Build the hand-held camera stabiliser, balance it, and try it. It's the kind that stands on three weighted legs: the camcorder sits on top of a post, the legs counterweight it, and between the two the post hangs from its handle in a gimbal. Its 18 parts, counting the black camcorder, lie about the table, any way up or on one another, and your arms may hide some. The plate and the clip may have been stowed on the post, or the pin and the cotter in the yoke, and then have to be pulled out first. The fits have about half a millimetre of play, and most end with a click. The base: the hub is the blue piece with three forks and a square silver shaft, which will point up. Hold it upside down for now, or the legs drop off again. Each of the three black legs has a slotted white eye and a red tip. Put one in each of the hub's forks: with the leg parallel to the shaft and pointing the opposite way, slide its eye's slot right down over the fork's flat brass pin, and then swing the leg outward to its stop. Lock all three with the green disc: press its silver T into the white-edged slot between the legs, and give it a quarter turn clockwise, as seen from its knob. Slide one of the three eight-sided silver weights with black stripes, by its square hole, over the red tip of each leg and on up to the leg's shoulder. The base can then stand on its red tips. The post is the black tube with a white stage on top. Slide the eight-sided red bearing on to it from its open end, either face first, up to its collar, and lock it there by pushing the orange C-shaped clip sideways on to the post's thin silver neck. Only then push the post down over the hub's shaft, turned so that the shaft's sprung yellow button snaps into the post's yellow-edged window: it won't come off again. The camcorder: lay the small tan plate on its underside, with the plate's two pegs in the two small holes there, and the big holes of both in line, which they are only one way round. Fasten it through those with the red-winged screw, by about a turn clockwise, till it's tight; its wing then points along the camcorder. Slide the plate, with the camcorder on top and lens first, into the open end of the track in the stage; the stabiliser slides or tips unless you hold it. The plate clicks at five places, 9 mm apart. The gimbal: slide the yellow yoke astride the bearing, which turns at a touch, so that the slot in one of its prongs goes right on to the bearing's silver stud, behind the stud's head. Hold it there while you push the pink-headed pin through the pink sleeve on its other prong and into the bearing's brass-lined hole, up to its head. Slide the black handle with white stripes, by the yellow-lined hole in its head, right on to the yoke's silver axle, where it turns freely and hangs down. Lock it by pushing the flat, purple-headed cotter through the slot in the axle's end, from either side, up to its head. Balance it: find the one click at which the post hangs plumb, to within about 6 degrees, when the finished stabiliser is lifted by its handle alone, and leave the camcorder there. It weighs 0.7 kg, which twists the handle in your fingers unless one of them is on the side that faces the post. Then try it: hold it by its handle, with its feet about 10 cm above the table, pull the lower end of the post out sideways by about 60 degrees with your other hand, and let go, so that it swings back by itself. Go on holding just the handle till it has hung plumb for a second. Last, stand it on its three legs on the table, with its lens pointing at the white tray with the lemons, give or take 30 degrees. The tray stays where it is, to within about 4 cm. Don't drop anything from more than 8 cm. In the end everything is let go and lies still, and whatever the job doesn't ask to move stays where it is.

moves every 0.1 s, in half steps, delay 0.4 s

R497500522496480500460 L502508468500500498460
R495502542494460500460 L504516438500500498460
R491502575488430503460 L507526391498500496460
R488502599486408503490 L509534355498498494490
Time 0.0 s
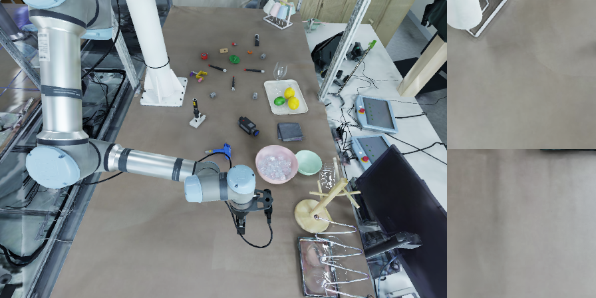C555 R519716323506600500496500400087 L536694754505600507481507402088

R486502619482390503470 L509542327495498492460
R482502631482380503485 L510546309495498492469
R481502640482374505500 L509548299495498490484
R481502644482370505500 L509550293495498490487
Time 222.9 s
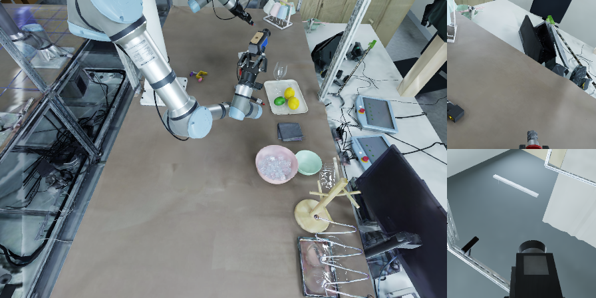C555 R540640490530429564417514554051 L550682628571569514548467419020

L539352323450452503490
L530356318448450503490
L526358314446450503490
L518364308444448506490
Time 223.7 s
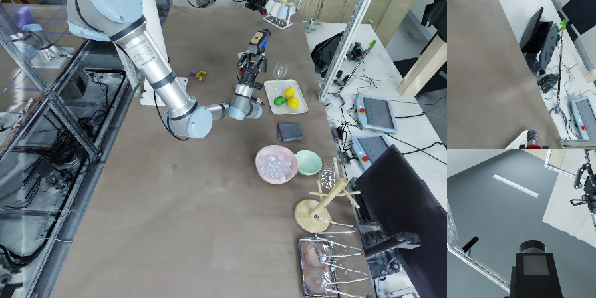C555 R540640490530429564417514554051 L560647586564576510574444463020

L477392291440442506490
L464404288438442506490
L454412285438442506490
L442422285438440506490
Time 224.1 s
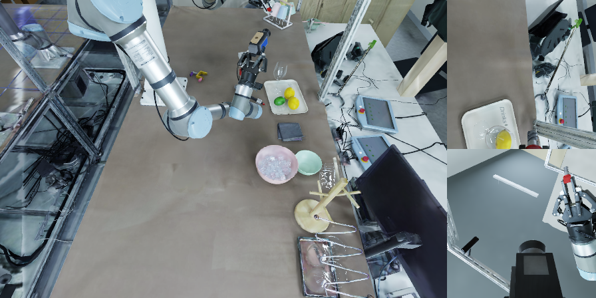C555 R540640490530429564417514554051 L560632562560580505580440495020

L434430284436440506490
L424440284436440506490
L416448285436440506490
L411460297440444506490
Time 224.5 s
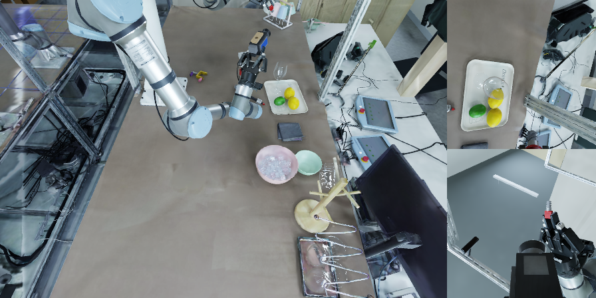C555 R540640490530429564417514554051 L556621537558582499578445530020

L407470308442446506490
L411484337452456505490
L417496363460462505490
L438514402470472502490
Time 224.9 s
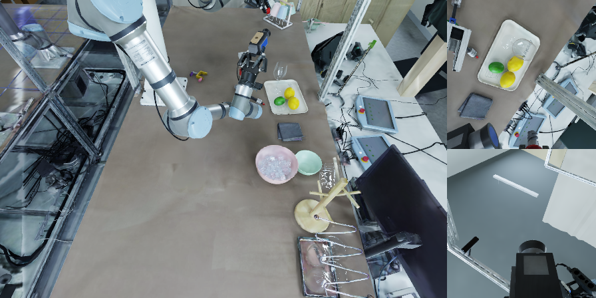C555 R540640490530429564417514554051 L547615511557582492568459561020

L456530433478480501490
L477538459486488501490
L493544478492494501490
L499538490
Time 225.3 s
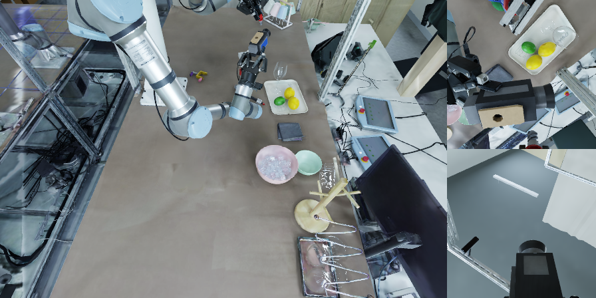C555 R540640490530429564417514554051 L537614492557581486555474579020

L502528496
L502518498
L502510498
L500506500
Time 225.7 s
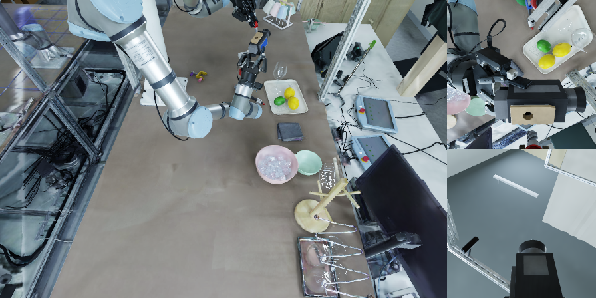C555 R540640490530429564417514554051 L534618488558580485552479583020

L500502500
hold
hold
hold
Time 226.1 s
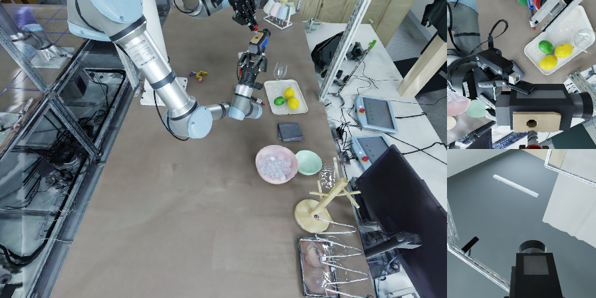C555 R540640490530429564417514554051 L534620487558580484552479583020

hold
hold
hold
hold
L500496498
L500496498
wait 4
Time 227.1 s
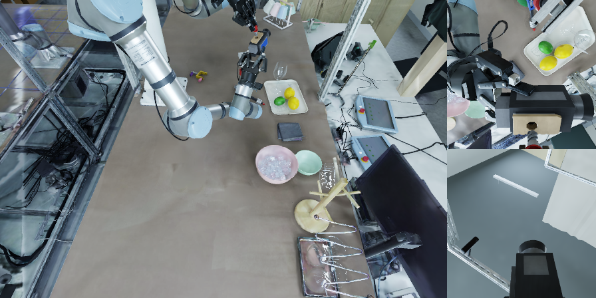C555 R540640490530429564417514554051 L534620488558580485551479583020

hold
L502502502
L502504502
L502506502
L502508502
L502510504
L502512504498498500490
L502512504
L502510504
L502510504
L502510504
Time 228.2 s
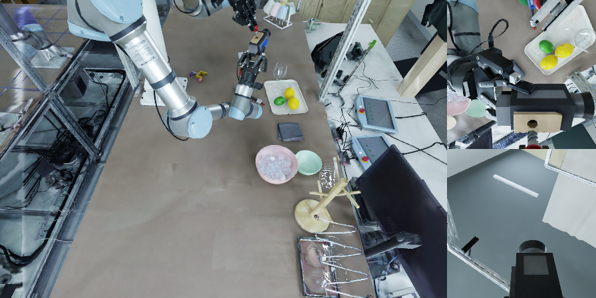C555 R540640490530429564417514554051 L535620487558580484552479583020

L502510504
L502510504
L502510504
L502510504
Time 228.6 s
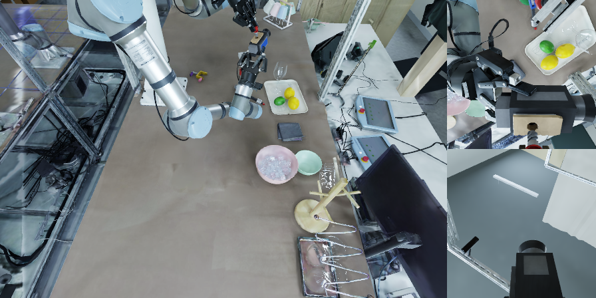C555 R540640490530429564417514554051 L535621488558580484551480584020

L500508502
L500508502
L500508502
L502510502
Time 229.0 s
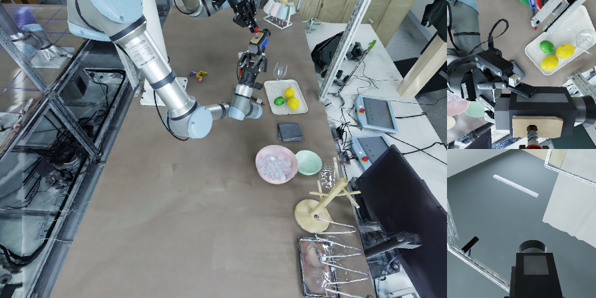C555 R540640490530429564417514554051 L535622488558580484551480584020

L500510502
L500510502
L500510502
L500510502
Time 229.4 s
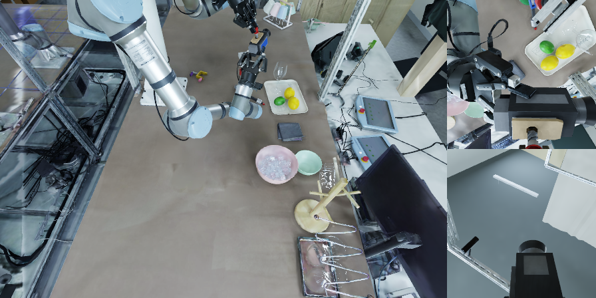C555 R540640490530429564417514554051 L535623488558580484551480584020

L500512502
L500514502
L500500500
hold
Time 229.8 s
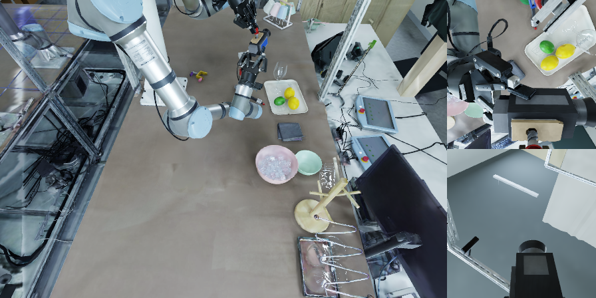C555 R540640490530429564417514554051 L536623488558580484551480584020

L498498500
hold
hold
hold
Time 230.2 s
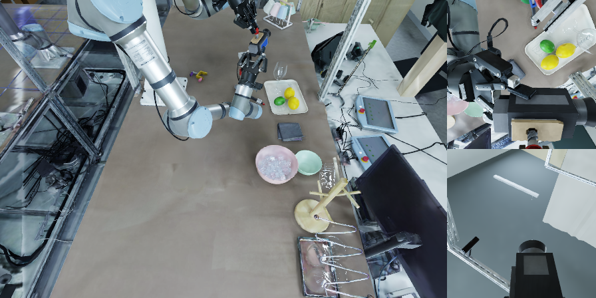C555 R540640490530429564417514554051 L536623488558580484551480584019

hold
L500494500
L498490500
L498486500
L496484498
L498488498
L498490498
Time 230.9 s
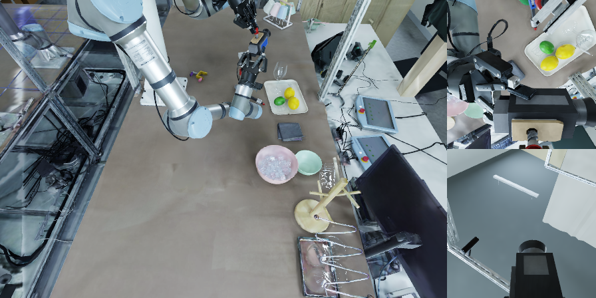C555 R540640490530429564417514554051 L536623488558580484551480584020

L500494500
hold
hold
hold
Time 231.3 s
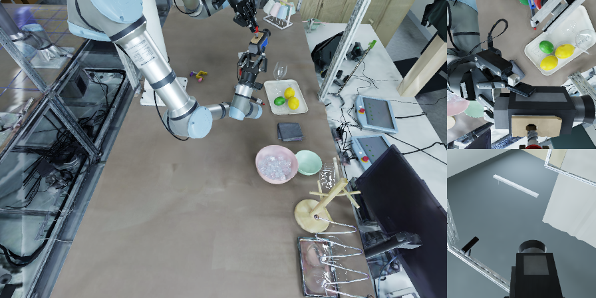C555 R540640490530429564417514554051 L535621488558580484551480584020

hold
L498502500498500498490
hold
L498504500
L496508502496498498490
L496512502
L496512502
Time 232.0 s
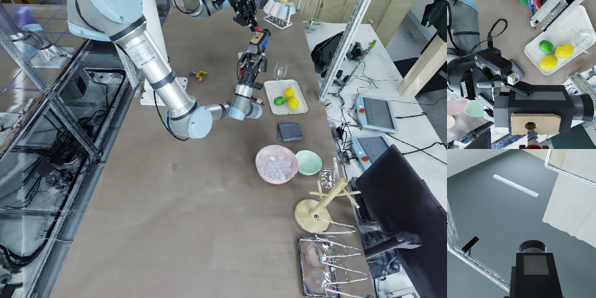C555 R540640490530429564417514554051 L535620488558580484551480584020

L498512500
L498512500
L500512500
L500512500
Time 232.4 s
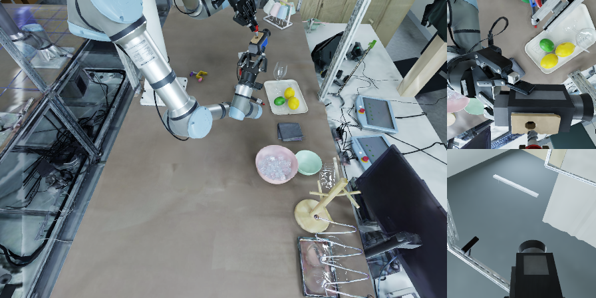C555 R540640490530429564417514554051 L535621488559579483550481584020

L500514500
L500514502
L500514502
L500514502
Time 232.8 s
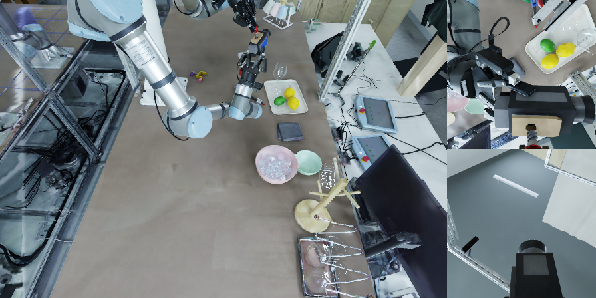C555 R540640490530429564417514554051 L535622488559579483550481585020

L500512500
L500512500
L500512500
L500512500
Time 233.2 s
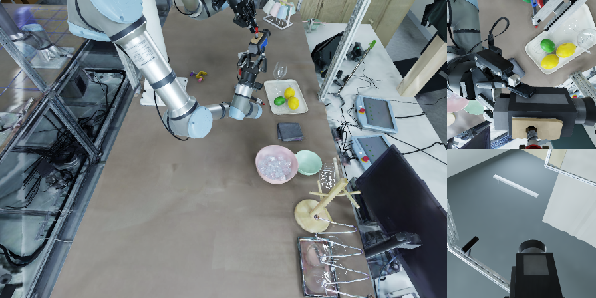C555 R540640490530429564417514554051 L535623488559579483550481585020

L500512500
L500514502
L500516502
L500500500
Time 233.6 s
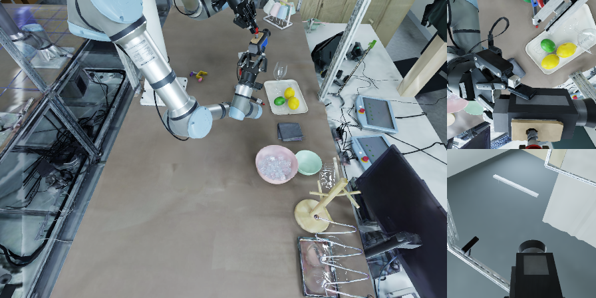C555 R540640490530429564417514554051 L536623488559579483550481585020

hold
L498498500
hold
hold
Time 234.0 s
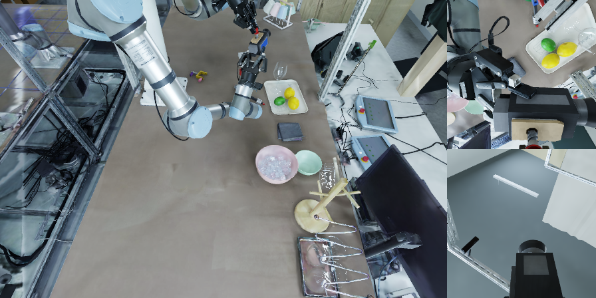C555 R540640490530429564417514554051 L536623488559579482550481585020

hold
hold
hold
hold
L500494500
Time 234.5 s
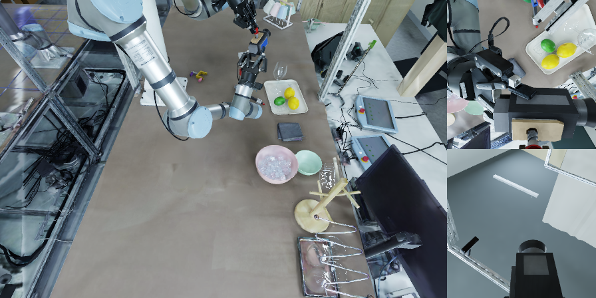C555 R540640490530429564417514554051 L535623488559579483550481585019

L498486498
L498486498
L498488500
L498494500
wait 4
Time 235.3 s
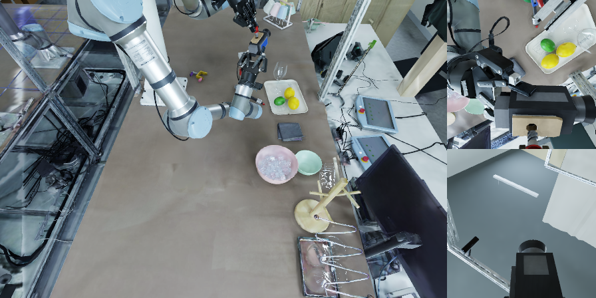C555 R540640490530429564417514554051 L535621488559579483550481585020

L498500500498500498490
hold
L498504500498498498490
L498510500
L500512502
L500512502
L502512502
L502512502
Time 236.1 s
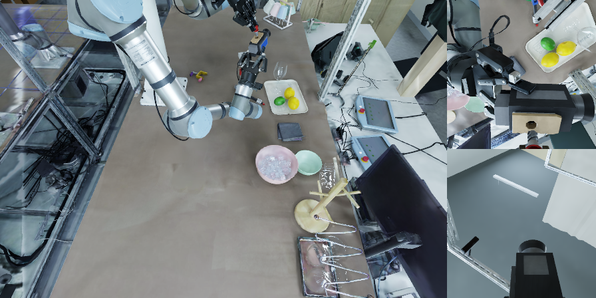C555 R540640490530429564417514554051 L535621488560578482549481585020

L502512500
L502512500
L502512500
L502512502
